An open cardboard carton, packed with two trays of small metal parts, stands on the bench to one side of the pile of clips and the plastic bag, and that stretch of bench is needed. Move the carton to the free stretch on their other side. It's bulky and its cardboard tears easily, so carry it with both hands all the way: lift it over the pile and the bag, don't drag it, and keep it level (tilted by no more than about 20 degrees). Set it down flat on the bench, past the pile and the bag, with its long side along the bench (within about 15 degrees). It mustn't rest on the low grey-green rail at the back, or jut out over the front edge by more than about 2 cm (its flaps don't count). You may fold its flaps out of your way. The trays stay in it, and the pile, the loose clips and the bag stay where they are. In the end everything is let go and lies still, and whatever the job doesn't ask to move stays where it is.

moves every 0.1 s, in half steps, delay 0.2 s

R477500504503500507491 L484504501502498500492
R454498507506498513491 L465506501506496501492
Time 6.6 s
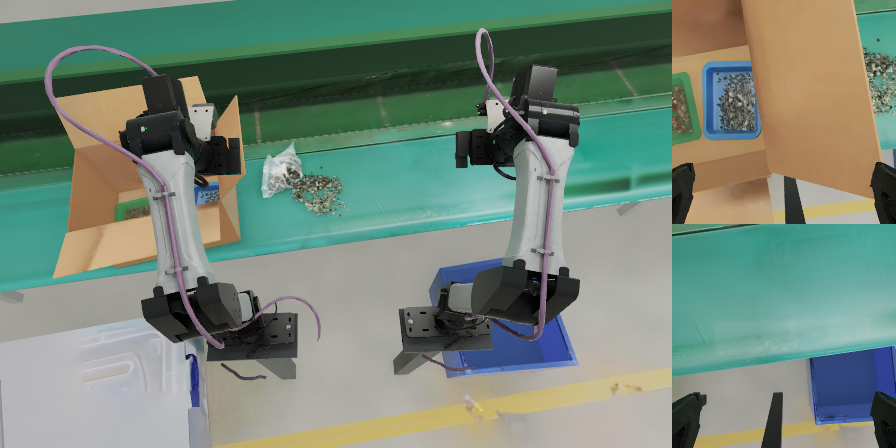C562 R568654374499588547600500500090 L432652370500587549600498502090

R427498510508498520481 L447512502508494502481
R410494513512498525486 L440510503510496502485
R404488514513500529492 L442506505514500501492
R403484516514502531490 L444504508516502501491
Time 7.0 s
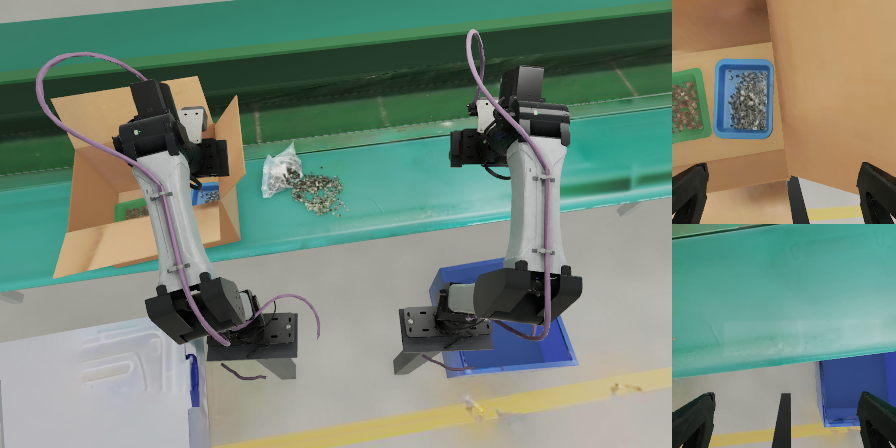C562 R562656375495588547600505502072 L426655370497587549600499508072

R403486518512504531490 L444504508516502501491
R403486518512504531495 L445502510516504501495
R403484518513506529494 L443502511514504501494
R405482518513506529494 L443506511512504500494
